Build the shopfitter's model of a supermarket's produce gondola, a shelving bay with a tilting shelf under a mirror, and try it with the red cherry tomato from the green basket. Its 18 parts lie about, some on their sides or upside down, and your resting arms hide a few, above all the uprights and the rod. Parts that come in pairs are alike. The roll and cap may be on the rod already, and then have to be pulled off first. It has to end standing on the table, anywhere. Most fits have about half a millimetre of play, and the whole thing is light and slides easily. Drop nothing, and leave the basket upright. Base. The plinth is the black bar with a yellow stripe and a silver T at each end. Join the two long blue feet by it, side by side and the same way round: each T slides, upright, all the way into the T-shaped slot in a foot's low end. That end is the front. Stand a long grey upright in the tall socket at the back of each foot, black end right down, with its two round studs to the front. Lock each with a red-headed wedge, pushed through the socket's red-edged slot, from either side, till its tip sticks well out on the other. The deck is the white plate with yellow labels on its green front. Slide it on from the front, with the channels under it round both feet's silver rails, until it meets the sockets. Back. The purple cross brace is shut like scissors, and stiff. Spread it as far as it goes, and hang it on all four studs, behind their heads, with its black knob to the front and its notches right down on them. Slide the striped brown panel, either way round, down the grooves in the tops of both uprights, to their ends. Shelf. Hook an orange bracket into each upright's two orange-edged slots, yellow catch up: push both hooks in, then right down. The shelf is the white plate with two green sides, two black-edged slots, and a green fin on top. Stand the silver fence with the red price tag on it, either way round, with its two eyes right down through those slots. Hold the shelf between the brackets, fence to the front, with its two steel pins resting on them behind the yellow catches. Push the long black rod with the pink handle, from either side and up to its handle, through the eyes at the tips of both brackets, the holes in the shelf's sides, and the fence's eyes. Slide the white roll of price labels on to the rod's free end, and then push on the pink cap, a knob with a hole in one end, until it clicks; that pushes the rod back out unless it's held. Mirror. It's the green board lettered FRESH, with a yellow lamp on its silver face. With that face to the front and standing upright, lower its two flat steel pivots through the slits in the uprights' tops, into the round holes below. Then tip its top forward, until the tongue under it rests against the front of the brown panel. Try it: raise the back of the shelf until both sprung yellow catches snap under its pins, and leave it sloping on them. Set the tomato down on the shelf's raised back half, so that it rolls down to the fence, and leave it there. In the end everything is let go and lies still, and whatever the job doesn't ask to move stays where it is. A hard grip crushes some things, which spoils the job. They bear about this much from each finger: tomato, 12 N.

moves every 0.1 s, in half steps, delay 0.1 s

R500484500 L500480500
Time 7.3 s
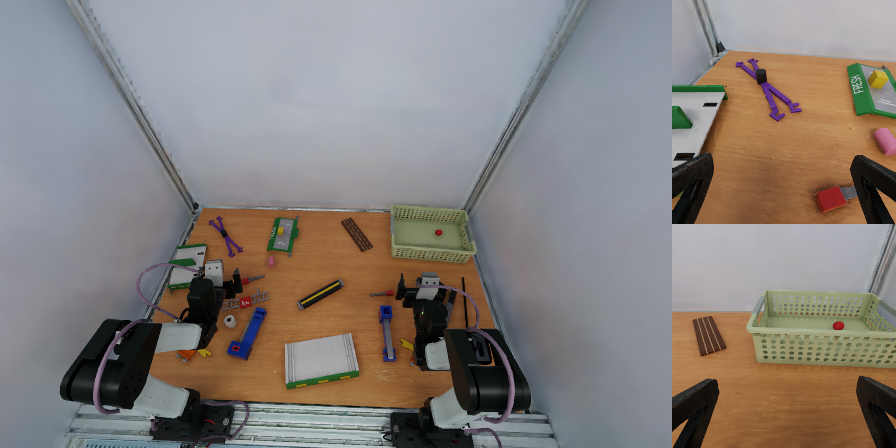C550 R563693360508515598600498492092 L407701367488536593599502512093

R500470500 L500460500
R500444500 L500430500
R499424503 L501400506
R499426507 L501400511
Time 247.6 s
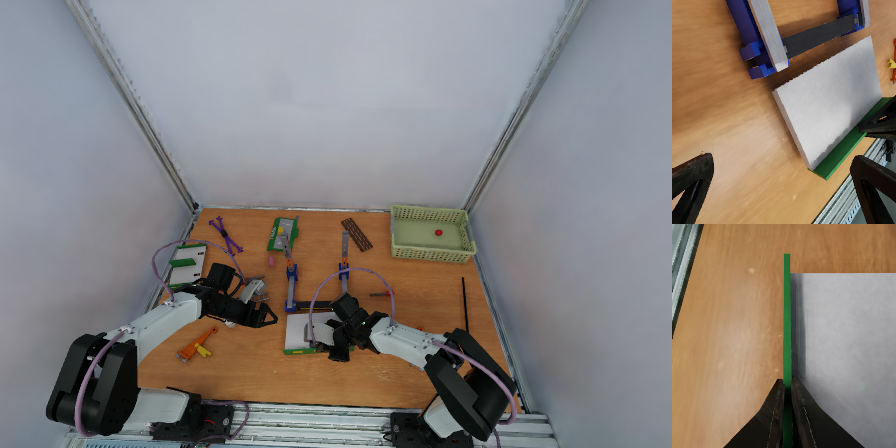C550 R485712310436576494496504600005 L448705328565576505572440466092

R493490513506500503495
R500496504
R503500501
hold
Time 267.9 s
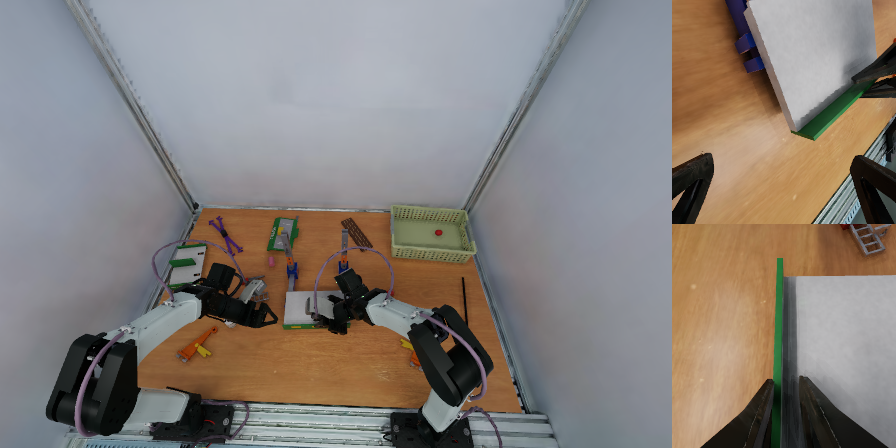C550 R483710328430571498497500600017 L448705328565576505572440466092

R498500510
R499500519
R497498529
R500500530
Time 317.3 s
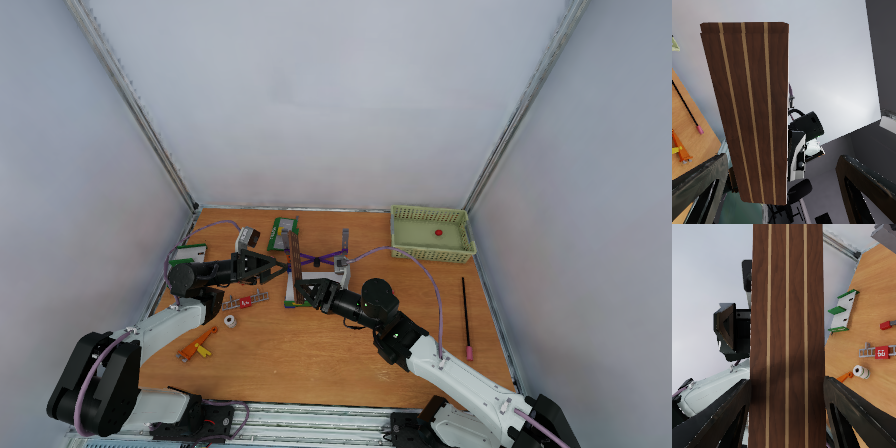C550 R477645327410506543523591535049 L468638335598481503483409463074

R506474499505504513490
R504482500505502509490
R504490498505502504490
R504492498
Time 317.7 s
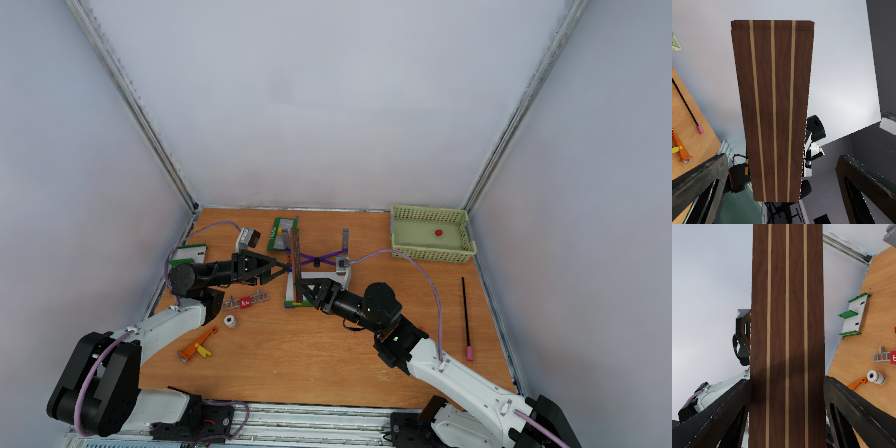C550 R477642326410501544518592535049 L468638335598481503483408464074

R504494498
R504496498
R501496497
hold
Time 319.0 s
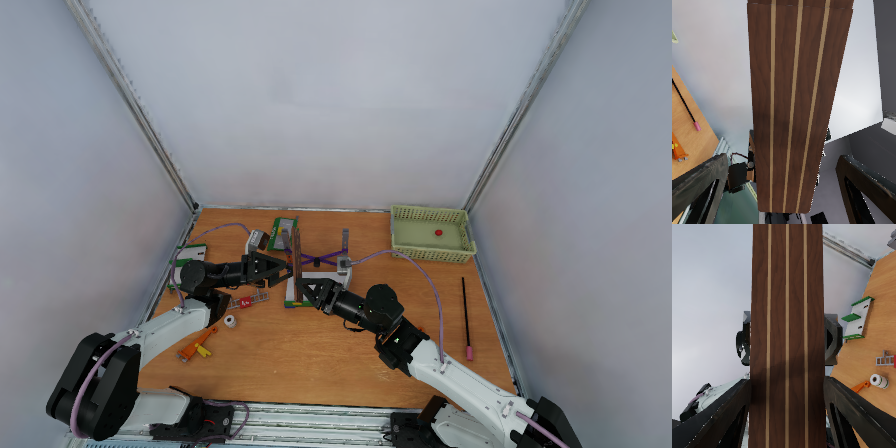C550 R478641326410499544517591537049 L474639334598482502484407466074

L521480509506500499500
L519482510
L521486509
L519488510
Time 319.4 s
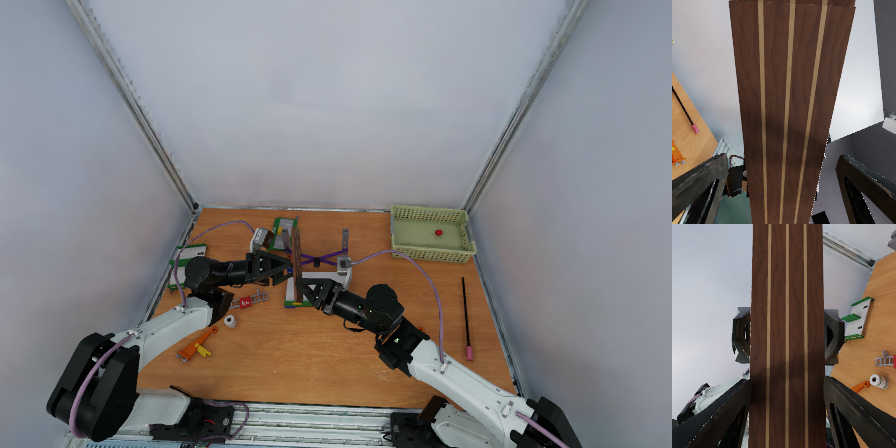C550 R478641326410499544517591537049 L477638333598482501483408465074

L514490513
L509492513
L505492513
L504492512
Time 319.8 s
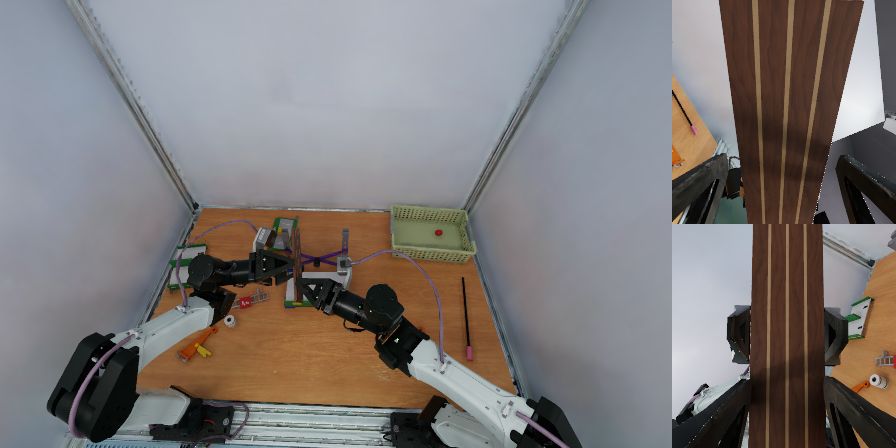C550 R478641326410499544517591537049 L478637334598482501484408465074

L503492510
L503492510
L505494509
L504500507
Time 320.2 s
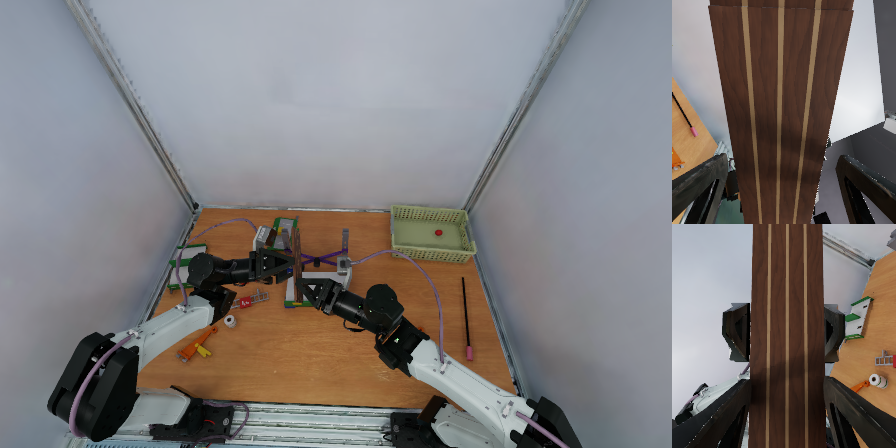C550 R478641326410499544517591537049 L479636334598482501483408464074

L502502504
hold
hold
hold
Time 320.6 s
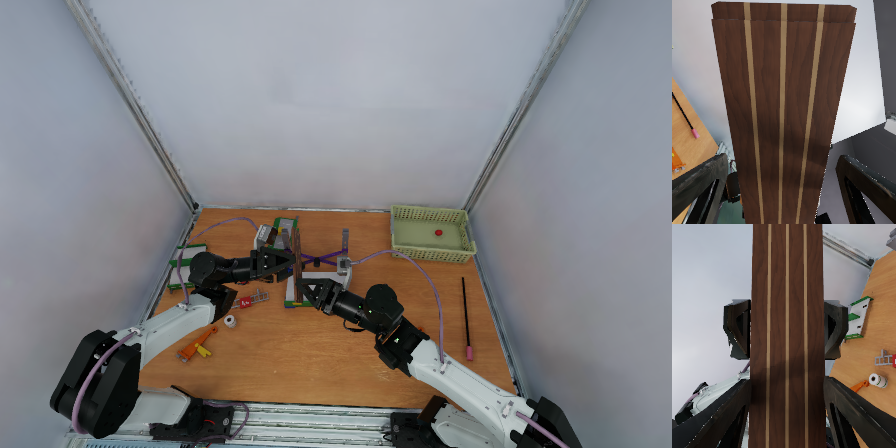C550 R478641326410499544517591537049 L479637335598482501484408464074

L499500498500500500460
L499498498500500500460
L499498498500500500460
L499498498500500500460
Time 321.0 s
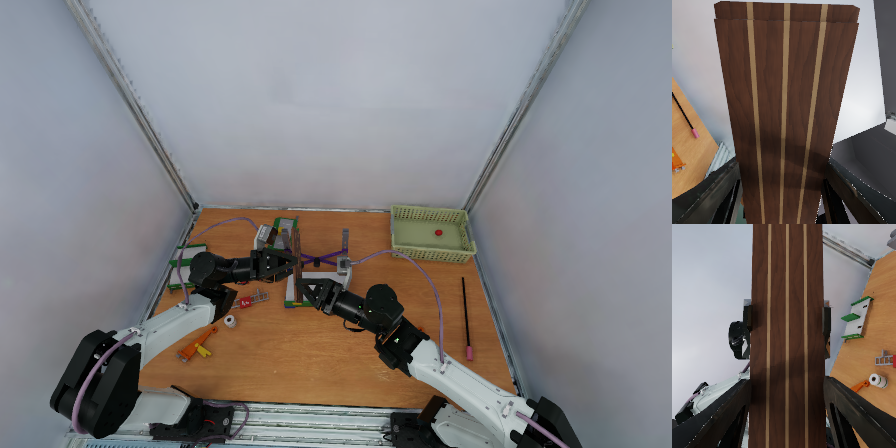C550 R478641326410499544517591537049 L479637335598482501484408464049

L499498498500500500460
L499498498500500500460
hold
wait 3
R500500500498500501518
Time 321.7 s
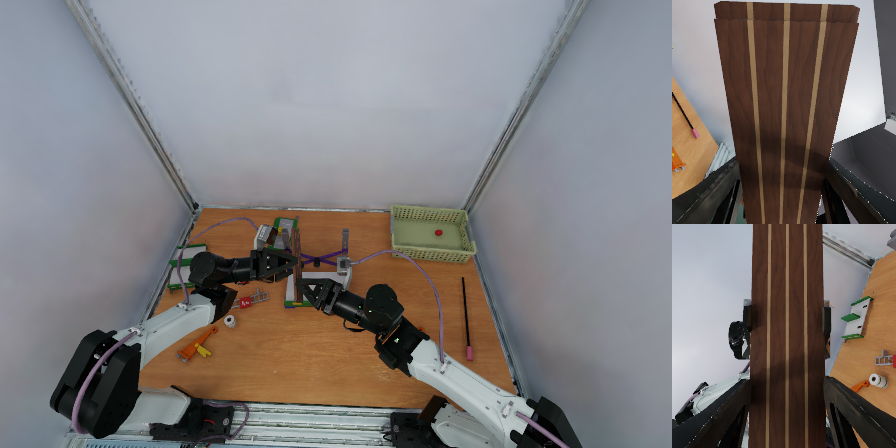C550 R478641326410499544517591537049 L479637335598482501484408464049

R501500502498500501518
R501500502500500500517
hold
hold
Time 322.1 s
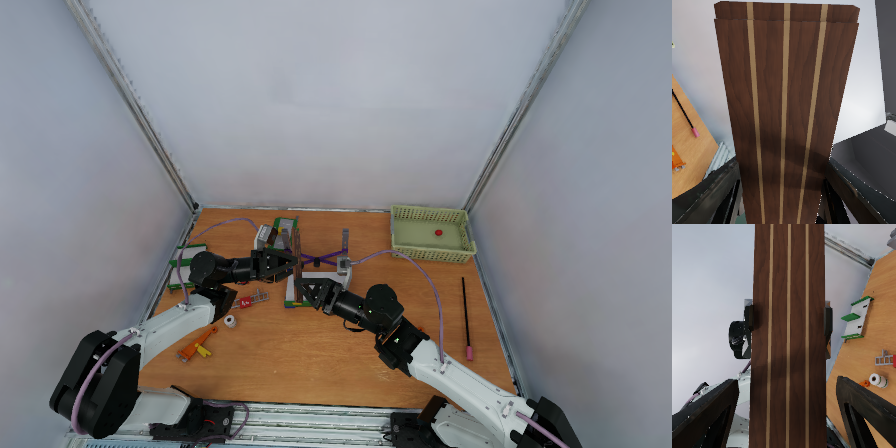C550 R478641326410499544517591537066 L479637335598482502484408465049

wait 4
R520500491
R540502481
R558504469
R569510463
R546520471
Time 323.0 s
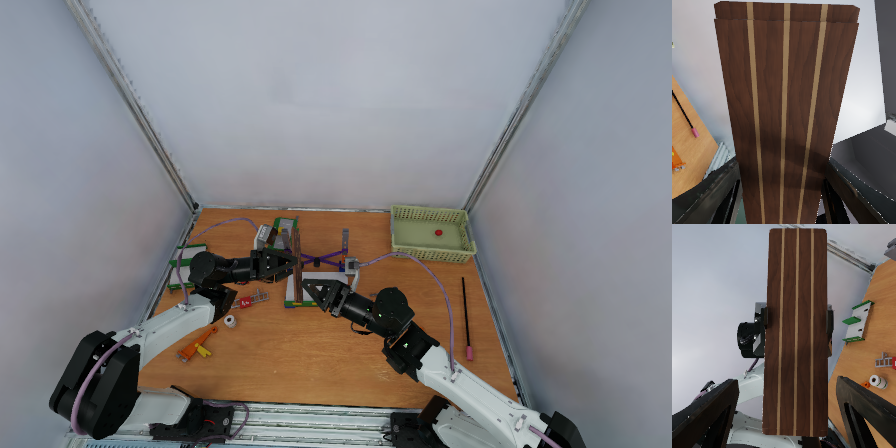C550 R484639324411496546516591539066 L479637335598482502484408464049

R520528482493496495500
R500536491490496494500
R498540496490496494500
R498536496490496494500
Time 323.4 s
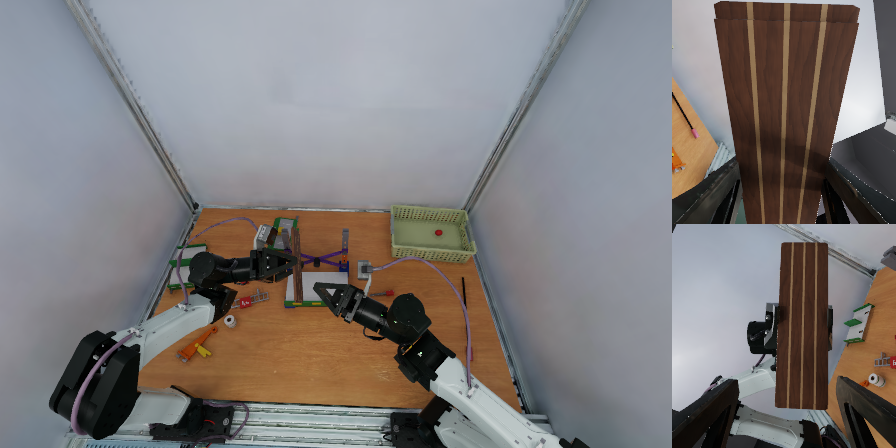C550 R488637322411495546515591539066 L479636335598482501484408464050

R498532496493498495500
R498524496494498497500
R499514498
R500506500
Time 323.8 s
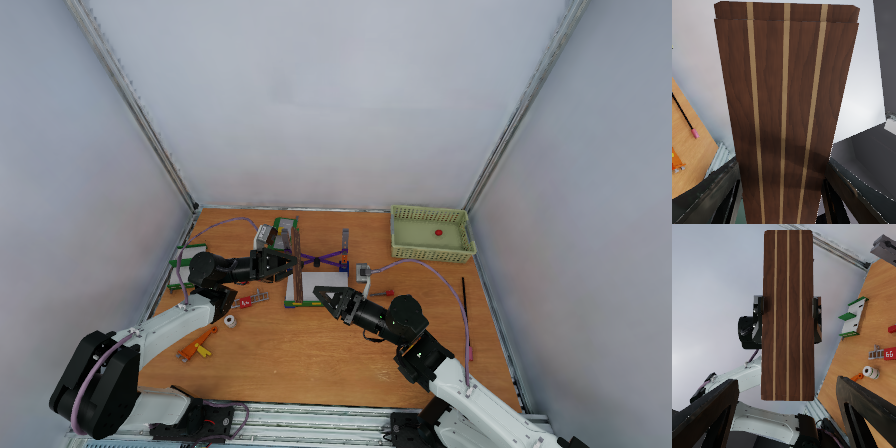C550 R488641321411498545517591537066 L479636335598482501484408464050

hold
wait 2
R516490509510504497500 L505492518494492494490
R535480518519508492500 L510482536488482490490
R569460527538518482526 L515466574477462483490
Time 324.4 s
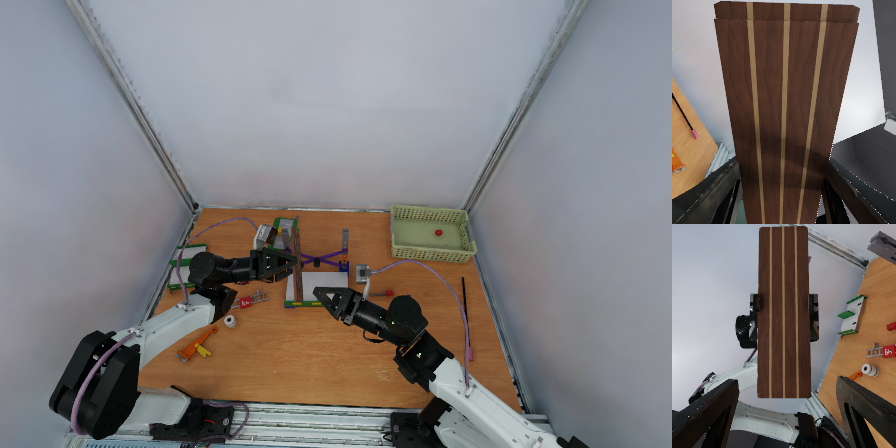C550 R489642322411499545517591536066 L479636335598481503483408464050

R596440530556526472526 L519454608467446477490
R612420519571530464517 L513452638457432471490
R617406510578530456500 L506464656449422468490
R599422515572528448500 L491484661444414471490
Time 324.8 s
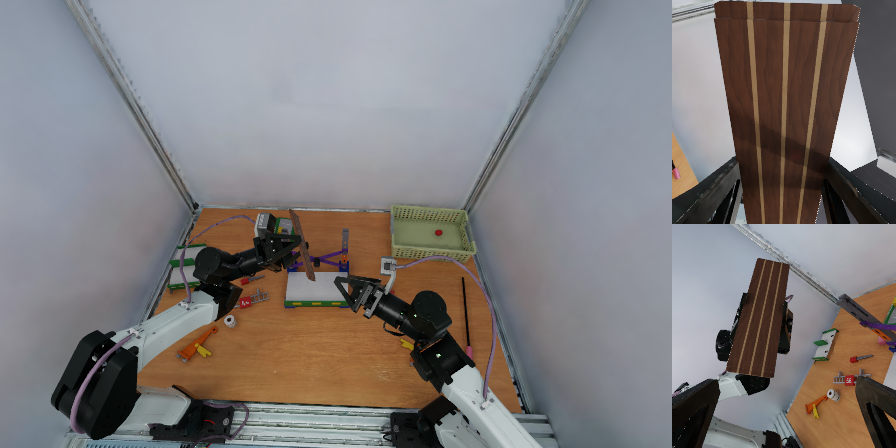C550 R504637328419498558534580550091 L482627346592471525480408468050

R579444526562526442500 L479498659442412472490
R536490563542518434500 L463508647446408475490
R505528599524514430500 L450516636448408476490
R484562627513512427500 L450540618451408481490
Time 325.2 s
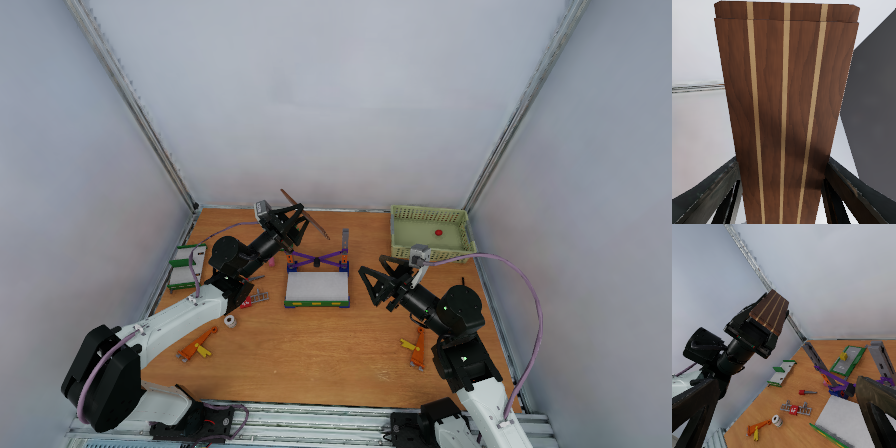C550 R517629334428500569559552562091 L481622365570469564476405480050

R481580637509510427500 L453556602452408487490
R481584626512508425500 L481588578458412502490
R483576616515504426500 L505614561461416516490
R483562600518500431500 L520628537465424528490
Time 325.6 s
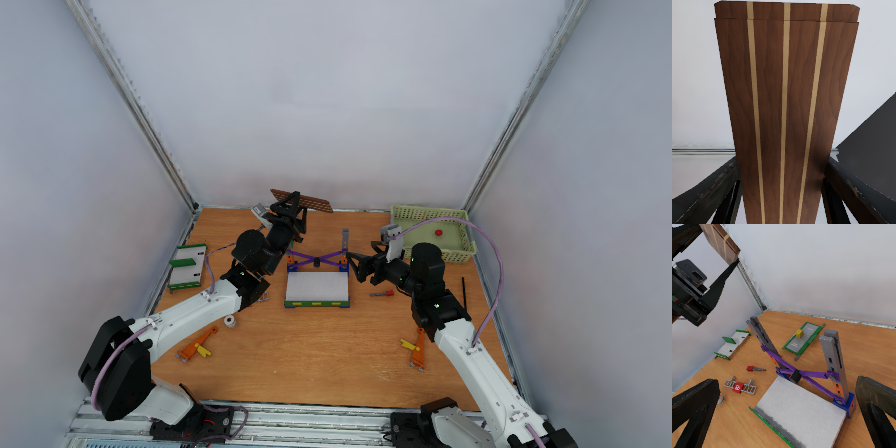C550 R513650357435530570576529558091 L479629378531483593477403490049

R485560590516496437500 L522630520470432537490
R489542565516496449500 L508610507478446535490
R493520547515496460500 L496586502486458528490
R496492527516496475500 L488560504492472518490
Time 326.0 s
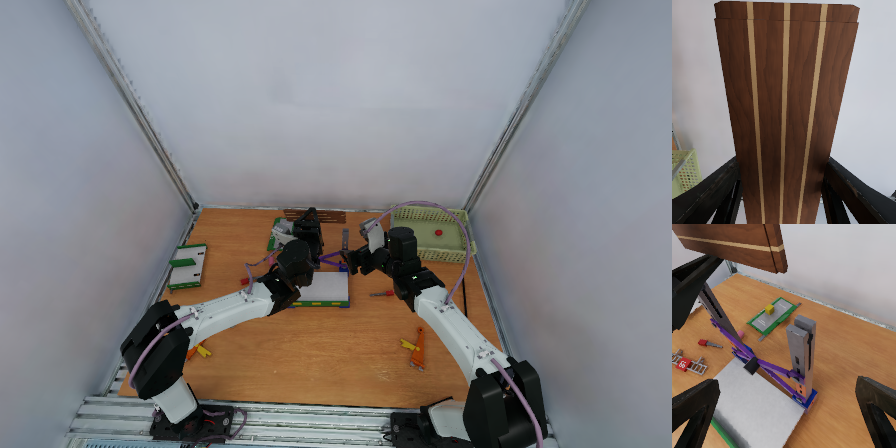C550 R511664368443546568580508560091 L485647378508498600494400498049

R496472518516498487500 L491544505495484512490
R495464512514498492500 L494530506498492508490
R495464512512500496500 L498522505498496505490
R494464510512500496500 L503522505
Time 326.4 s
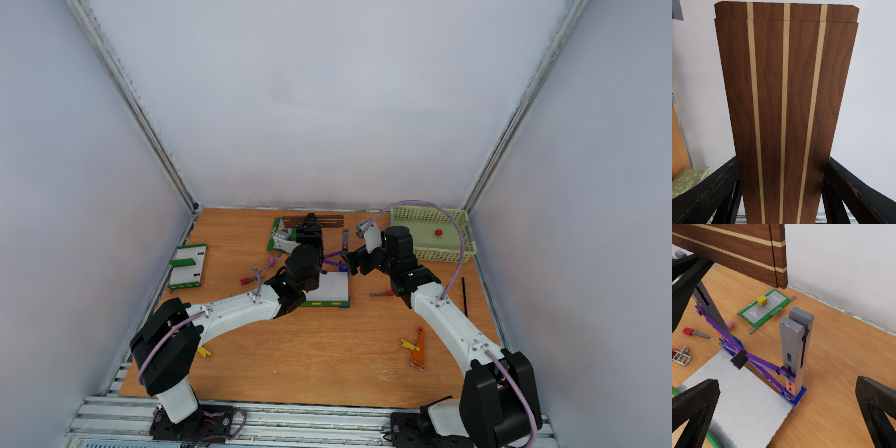C550 R511665369445547569579503561091 L483649379501499600497400499049

R494464510511500499500 L506524506497500506490
R493468508511500499500 L507524505497502506490
R496480505 L507526505497502506490
R499492503 L507522505498502505490
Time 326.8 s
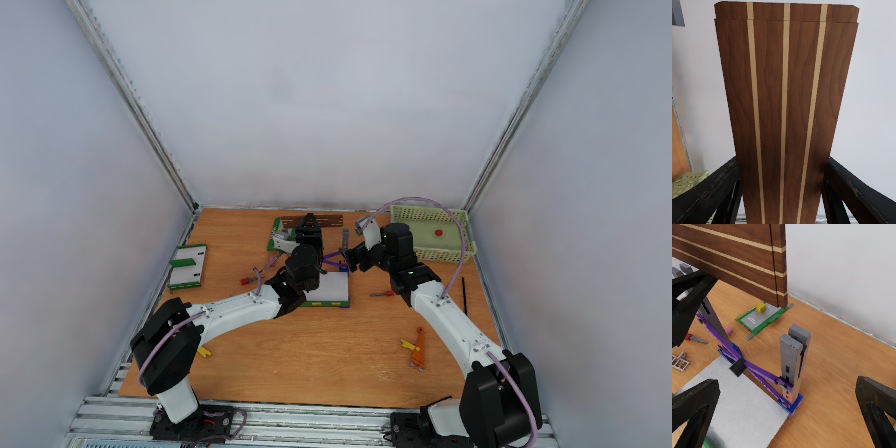C550 R510662370445545571579500561091 L482650379500499600497400499049

R501494502 L505516504
R501496502 L503508501
R501496502
R500496500
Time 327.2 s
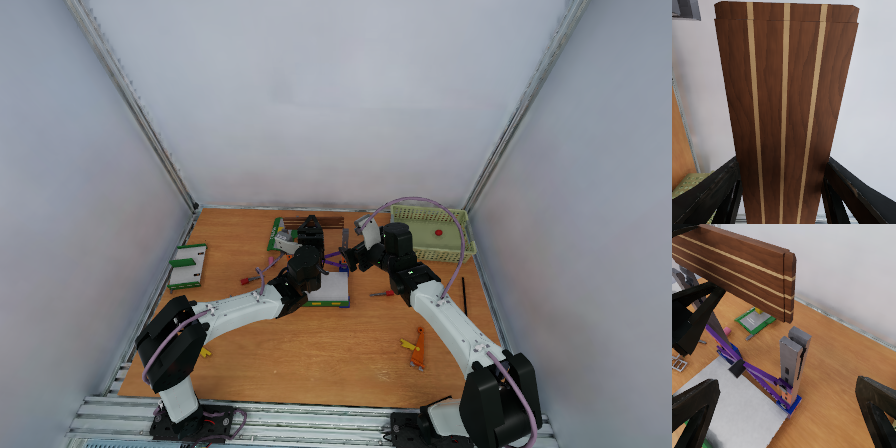C550 R510661370446545571579499561091 L483652379500500600499400500049

hold
hold
hold
R500496500
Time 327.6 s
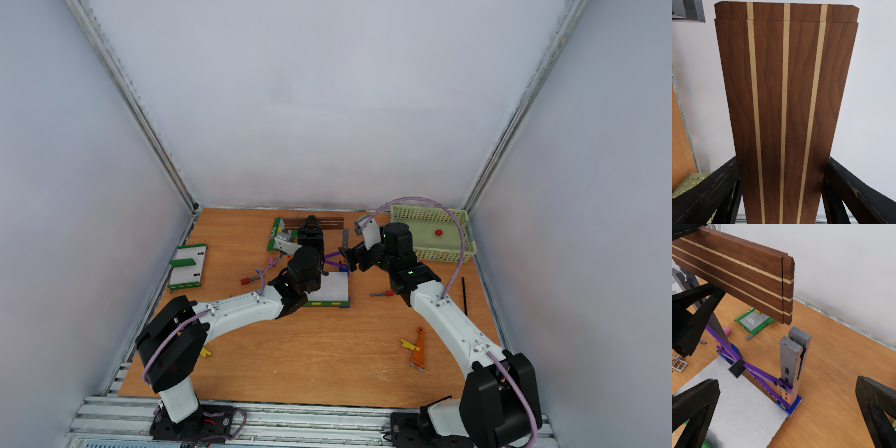C550 R510661370446545571579499561091 L483652379500500600499400500049

hold
hold
hold
hold
hold
hold
L500502500498500501490
L500506500
L502506499
L502506499
L500506500
L500506500
L500506500
L500504500
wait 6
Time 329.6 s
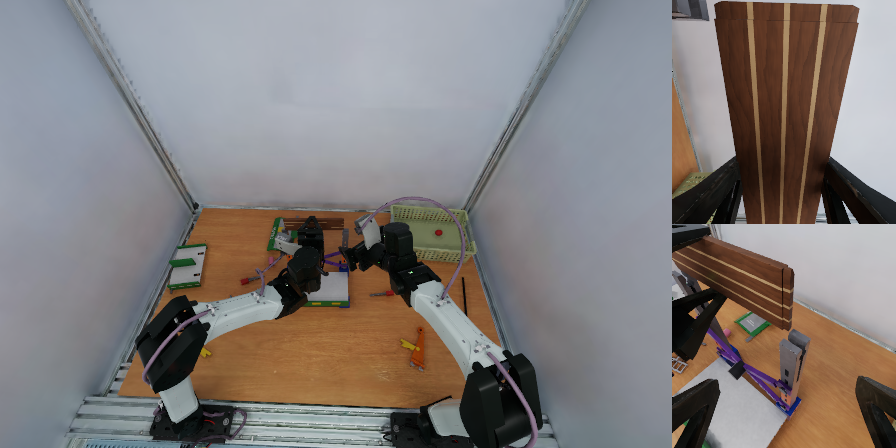C550 R510661370446544571579499561091 L483653379500500600499400500050

hold
hold
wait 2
L501502502497502499490
L503504501
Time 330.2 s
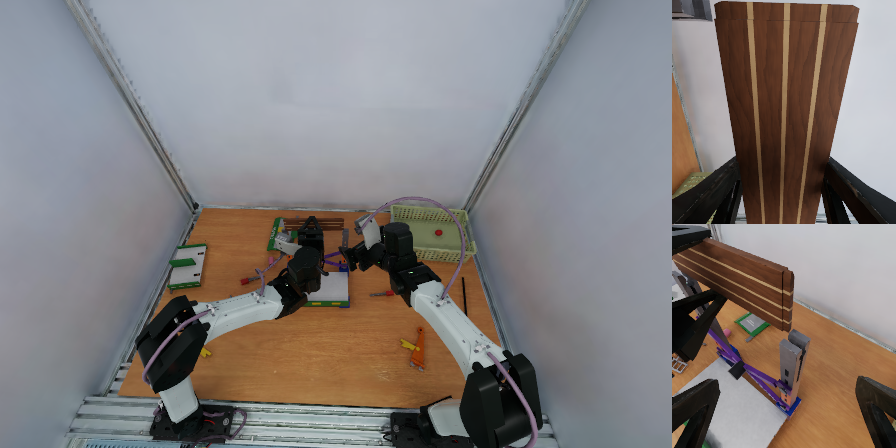C550 R510661370446544571579499561091 L483653379500501600500400501050

hold
hold
L501496502
L501494502
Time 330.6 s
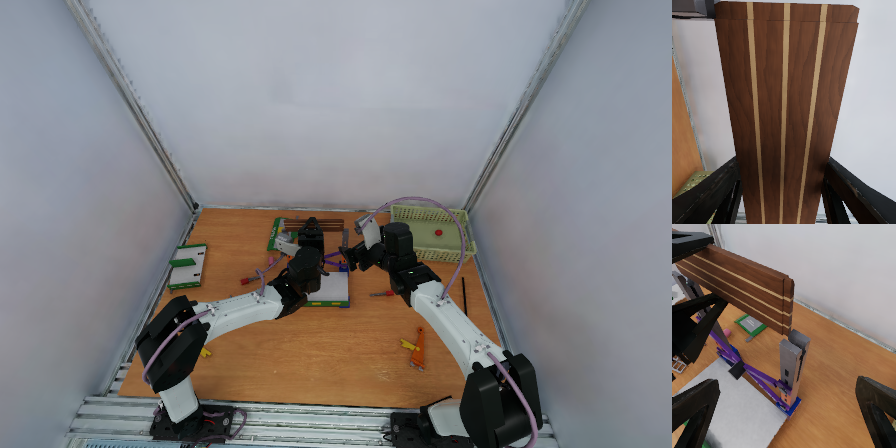C550 R510661370446544571579499561091 L483654379500502600500400502050

L503494501
L502494499
L500494500
L500494500
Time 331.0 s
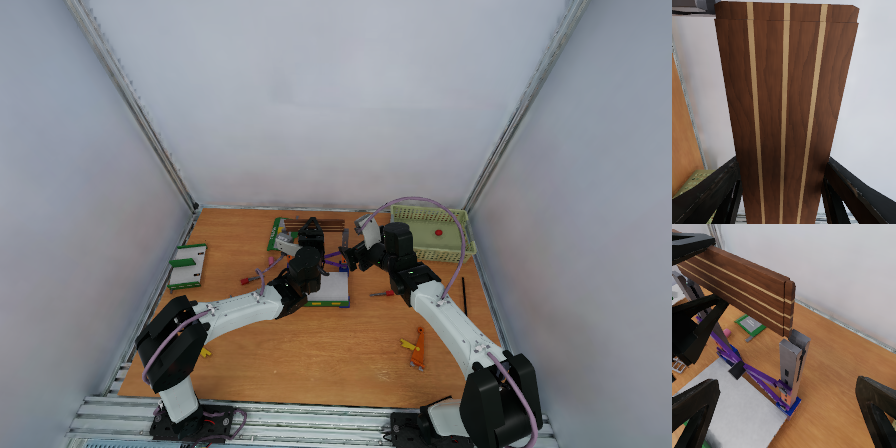C550 R510661370446544571579499561091 L484654379501502600500400502050

L500494500
L500494500
L498494501
L498494501
L500494500
L500496500
L499498498504498498490
L499502498
L497506499
L498512501
L498518501
L498520501
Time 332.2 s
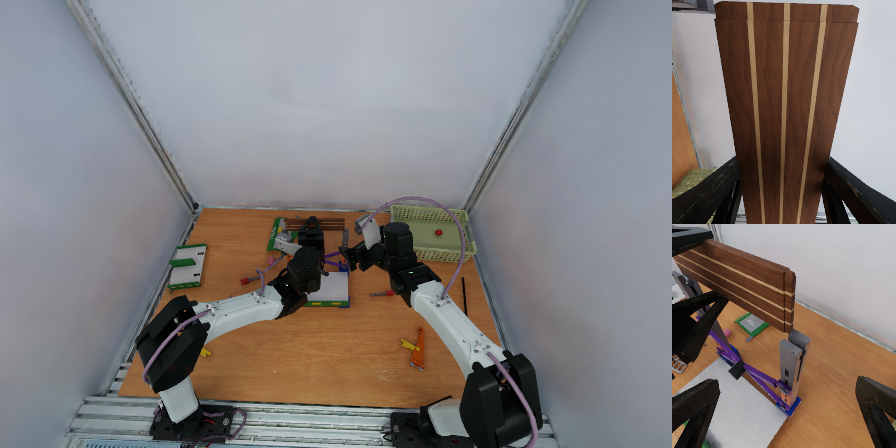C550 R510661370446544571579499561091 L484653379501500600498400500050

L498522501
L496524500
L496524500
L496524500
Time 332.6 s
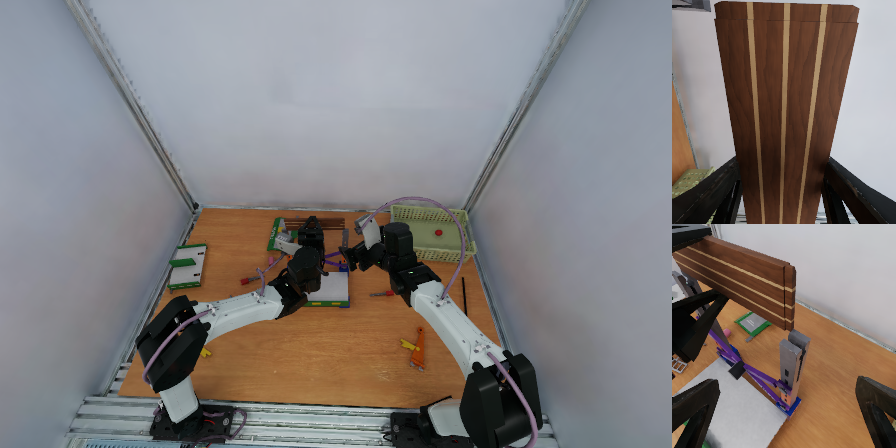C550 R510661370446544571579499561091 L484653379501500600497400500050

L498522501
L500514500
L498504501
hold
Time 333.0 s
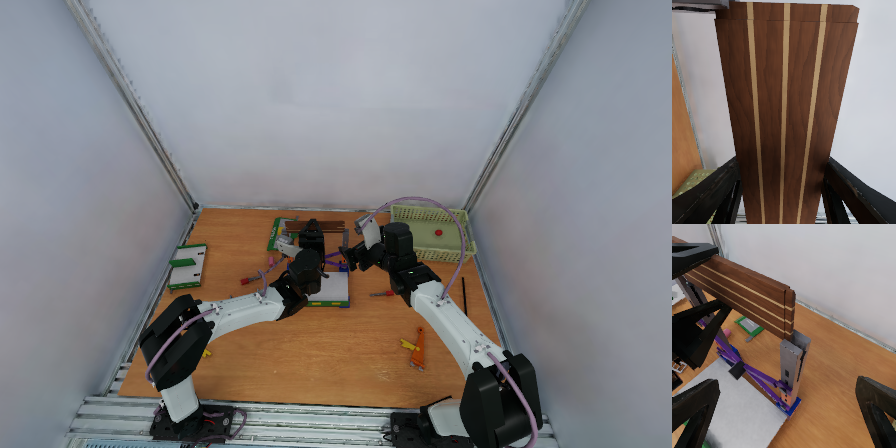C550 R510661370446544571579499561091 L484656379501501600499400501050

L497496499
hold
hold
L498516501
L498534501
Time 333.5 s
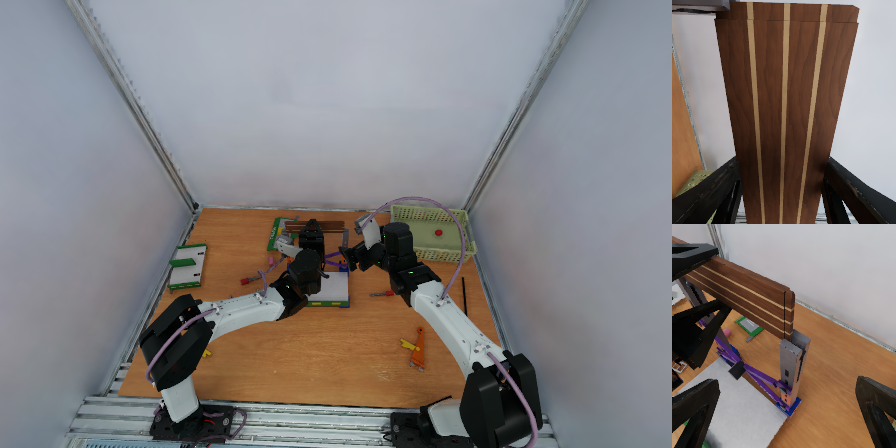C550 R510661370446544571579499561091 L483656379501501600499400501050

L498550501499498503490
L501560502
L501558502
L499548503
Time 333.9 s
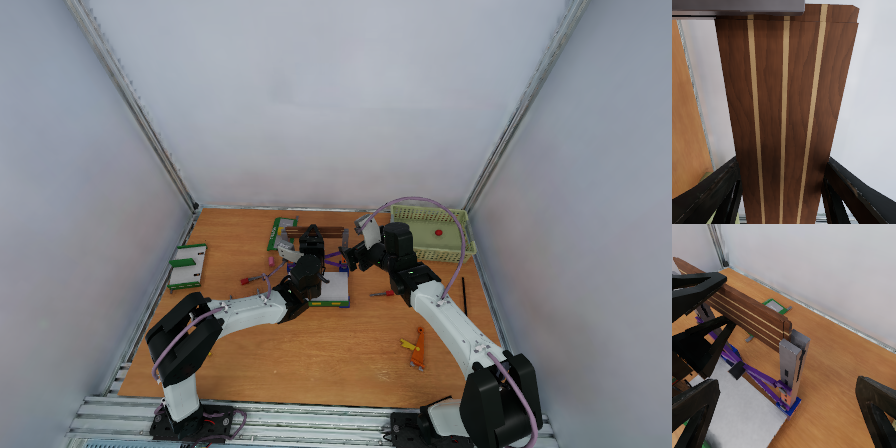C550 R510661370446544571579499561091 L483664379500502600501400502050

L499532503
L499526503
L500524500
L500522500
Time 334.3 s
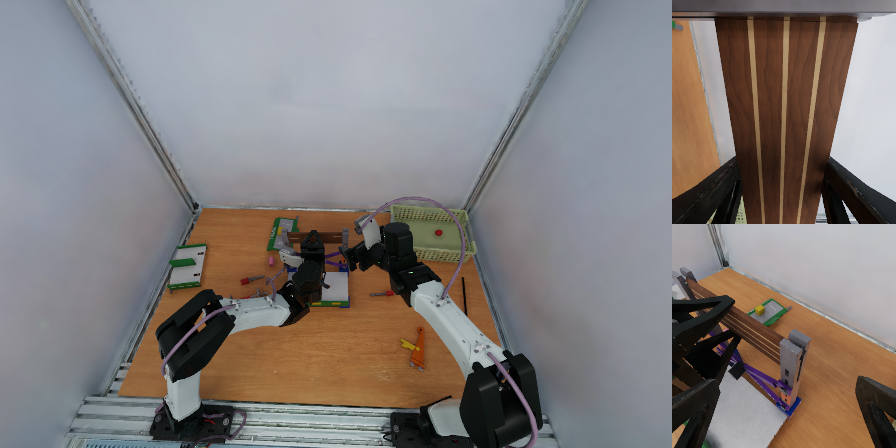C550 R510661370446544571579499561091 L483669379500501600501400501050

L501522502
L499520503
L501516502
L500512500
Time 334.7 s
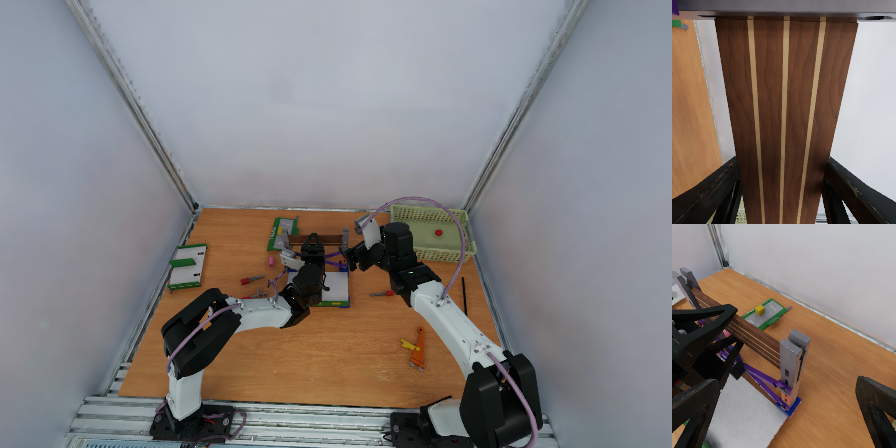C550 R510661370446544571579499561091 L483673379500501600500400501050

L500508500
L500506500
L501508502
L501506502
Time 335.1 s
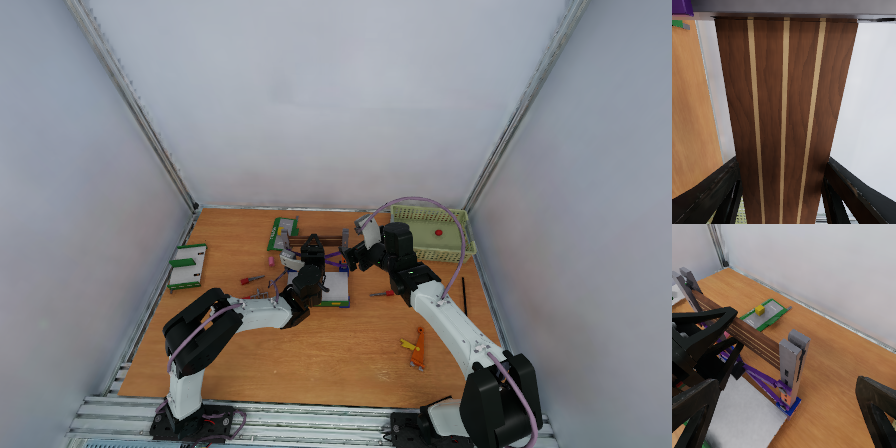C550 R510661370446544571579499561091 L483673379500501600500400501050

L501504502
hold
hold
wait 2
L500502500498500501524
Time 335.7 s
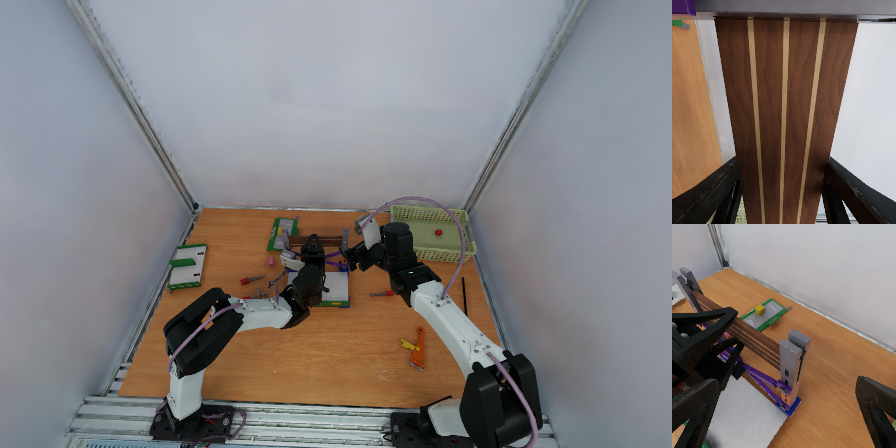C550 R510661370446544571579499561091 L483673379500500600500400500050

L500502500498500501524
L500500500498500501523
hold
hold
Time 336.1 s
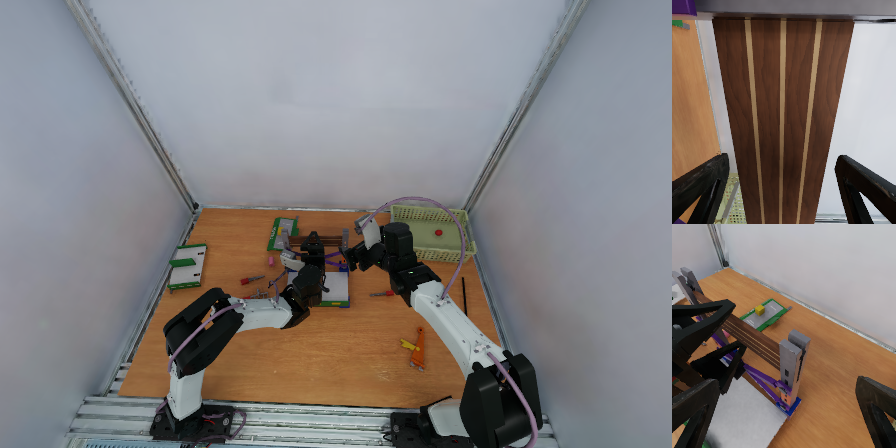C550 R510661370446544571579499561091 L483673379500500600500400500072

hold
hold
hold
hold
L500496500
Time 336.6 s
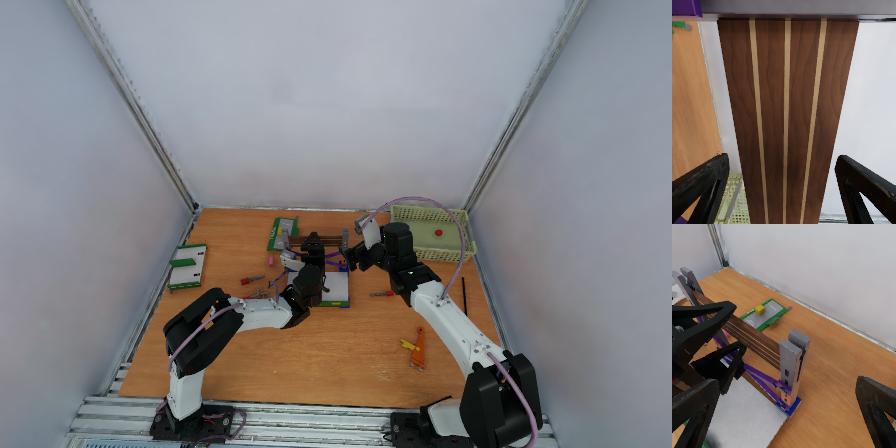C550 R510661370446544571579499561091 L483674379500502600501400502072

L500494500
L500494500
L500494500
L500492500
L500494500
L500494500
L500494500
L501494488
L499494478
L500494462
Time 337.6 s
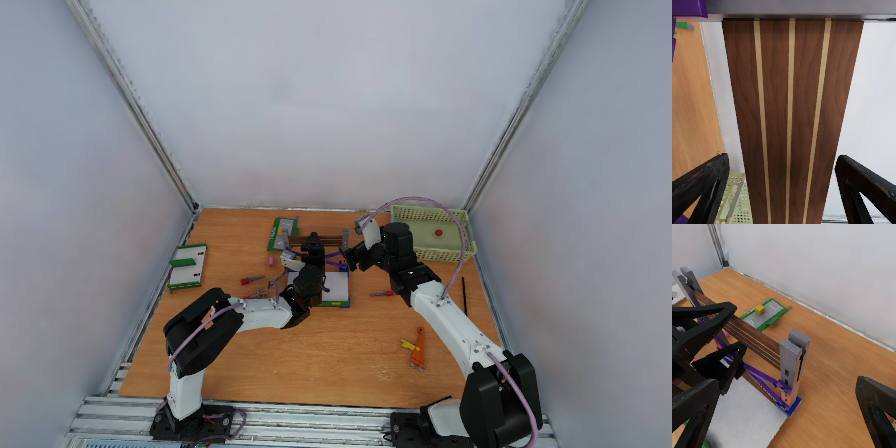C550 R510661370446544571579499561091 L483674379500502600501400502072

L497496447
L497496447
L495494453
L494480463504500498500
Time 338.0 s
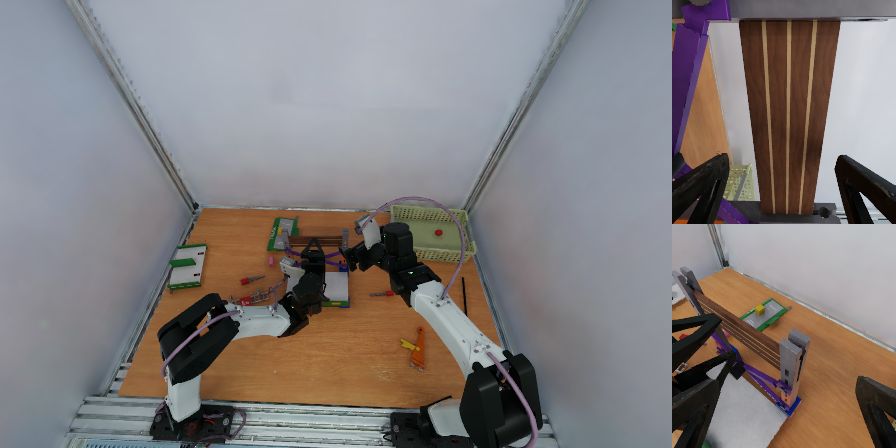C550 R510661370446544571579499561091 L484674373501502600502400502072

L496470468
L499436455504506500494
L503412442505512504494
L497390418504518512500
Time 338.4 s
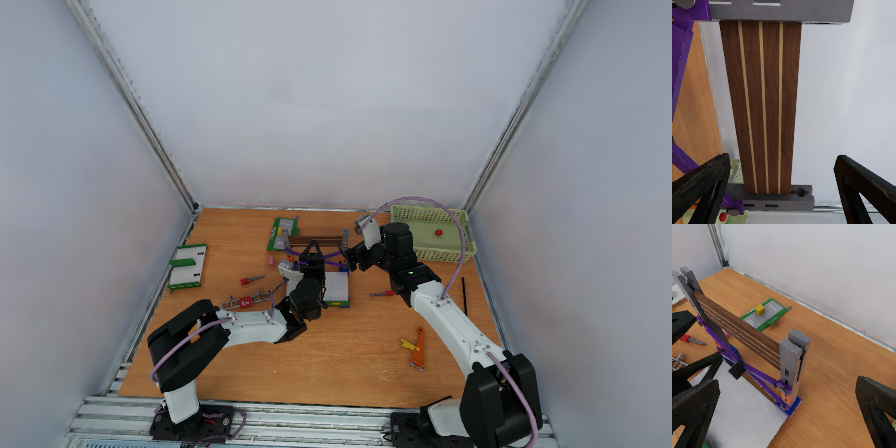C550 R510661370446544571579499561091 L484665366503499600498400499067

L491380403502522517500
L478394400501522527500
L467414404498522535500
L446476454492512561500
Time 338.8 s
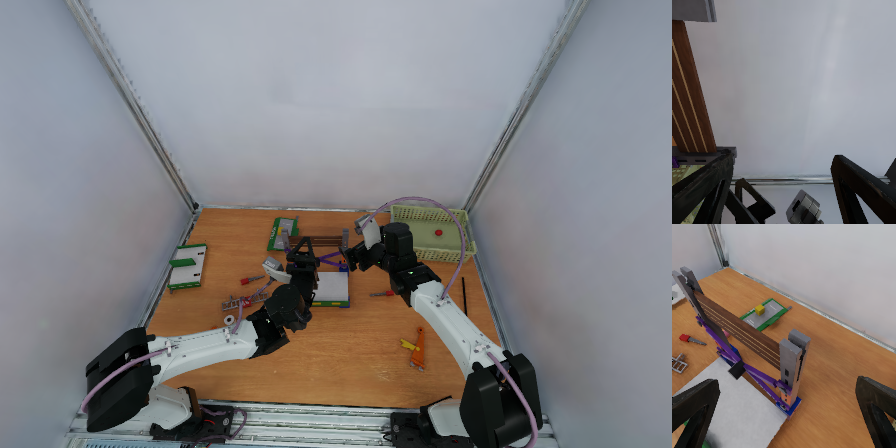C550 R510661370446544571579499561091 L481642352512493599496400494067

L433528497487504582500
L420578541479496604500
L403608565473490619500
L389616564468492622500
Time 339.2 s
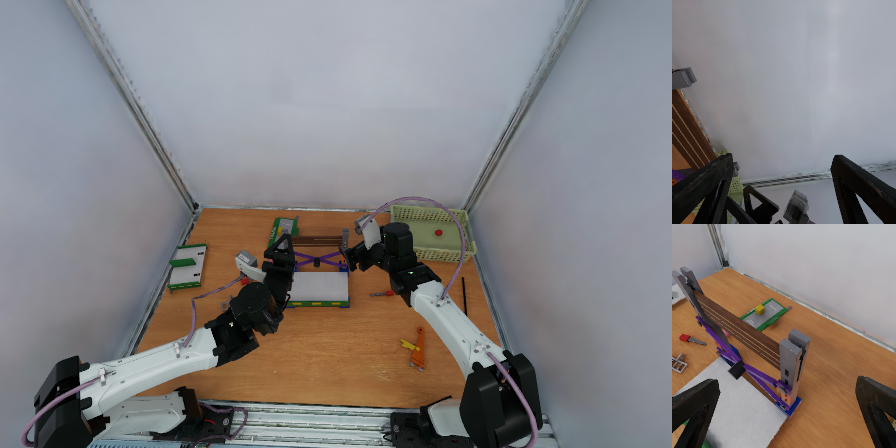C550 R510661370446544571579499561091 L466638352510501600528404498067

L381614553462496620500
L373614534456502617500
L367612523449504613500
L361620504442508608500
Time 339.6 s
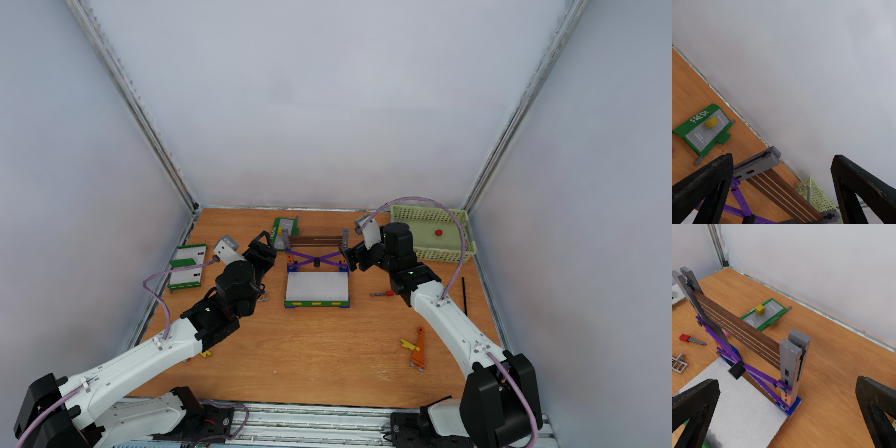C550 R510661370446544571579499561091 L447648360499517599566426514067

L357624491436512605500
L355630466428516598500
L355628450422520592500
L364628428416526581500
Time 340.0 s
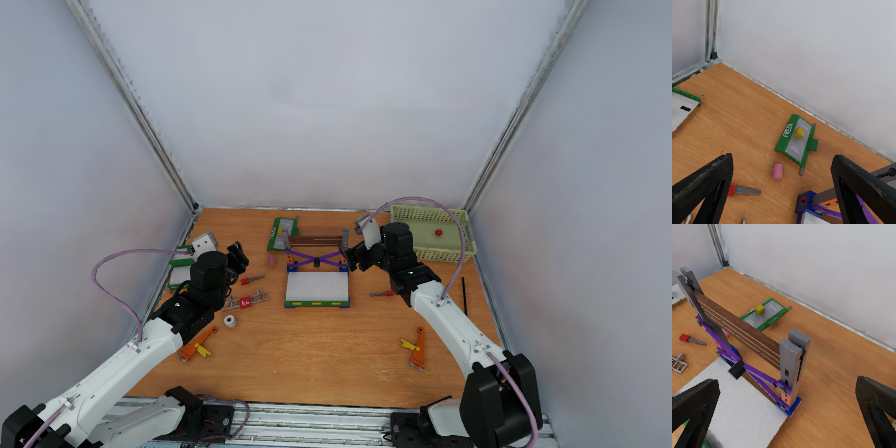C550 R510661370446544571579499561091 L419662358482541589591473531067

L369628412413528574500
L384628390408534561500
L395626372407538550500
L416620352405542535500
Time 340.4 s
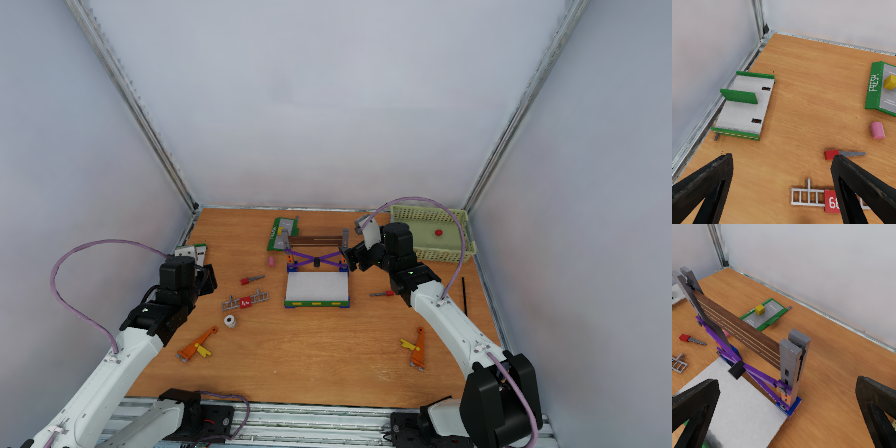C550 R510661370446544571579499561091 L399673347471562573595509529067

L431616337404546524500
L462610327407552509500
L483606323410556496500
L506608354420566482500
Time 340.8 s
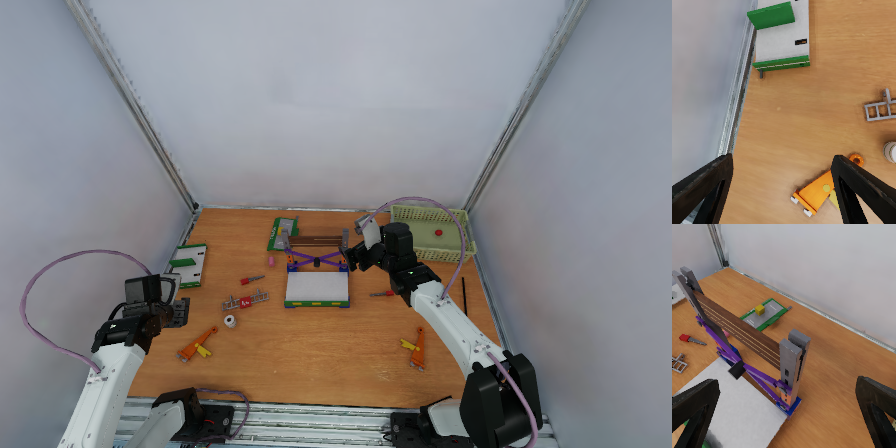C550 R510661370446544571579499561091 L383686322470584545595530507067

L520608385429572470500
L529606428450578461500
L532606453464580454500
L532594476480568459500
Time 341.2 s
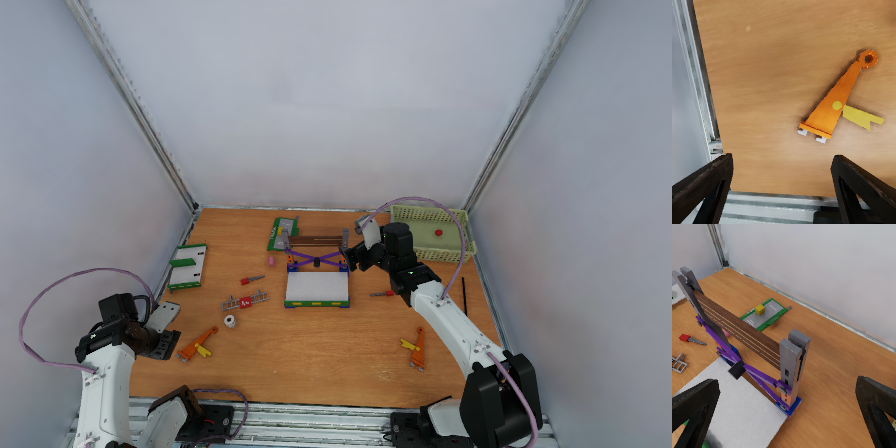C550 R510661370446544571579499561091 L382700308490597523596515475067

L532580492494554467500
L529560503502538478500
L523544508507524487500
L514526509507514492500
